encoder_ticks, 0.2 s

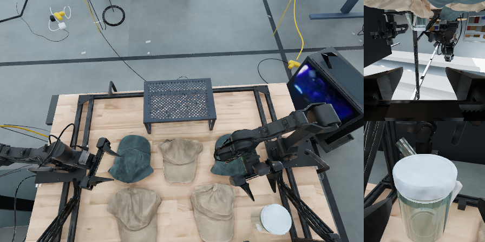R joints 6 89 49 -79 -69 -122, -177 -297 165, -92 -26 -30, -28 96 1, 80. L joints -8 2 1 1 9 -1, -59 224 183, -28 -96 -1, 96 -28 1, 80. Camera -257 -8 940, 44 -2 -90, -6 -100 0
2114,3057,2602,1153,1260,660,80,1954,2075,2056,2060,2154,2039,80

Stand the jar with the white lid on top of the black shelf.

2164,3061,2586,1226,1251,722,80,1954,2075,2056,2060,2154,2039,80
